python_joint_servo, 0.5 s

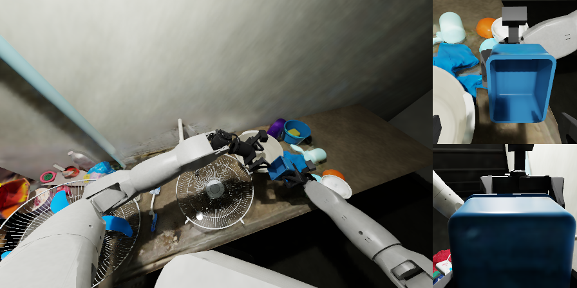R joints -27 -42 57 73 -89 19 94, 489 -132 258, -18 81 56, 94 31 -14, 69. L joints 28 42 -46 -115 44 40 26, 492 -41 325, 19 -87 -46, -95 -28 13, 89. Torso joints -47. Base. Head 15 52. Camera 143 73 811, 59 16 -79, 26 -97 0
right.servo_j([-0.478, -0.739, 0.993, 1.273, -1.551, 0.330, 1.640])
right.gripper.move(0.069)
left.servo_j([0.497, 0.726, -0.806, -2.006, 0.769, 0.693, 0.455])
left.gripper.move(0.089)
torso.move(-0.047)
base.move(0.000, 0.000, 0.000)
head.move(0.259, 0.913)

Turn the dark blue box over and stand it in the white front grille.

right.servo_j([-0.366, -0.655, 0.928, 1.320, -1.777, 0.307, 1.656])
right.gripper.move(0.028)
left.servo_j([0.397, 0.760, -0.755, -2.089, 0.886, 0.592, 0.343])
left.gripper.move(0.090)
base.move(0.000, 0.000, -0.001)
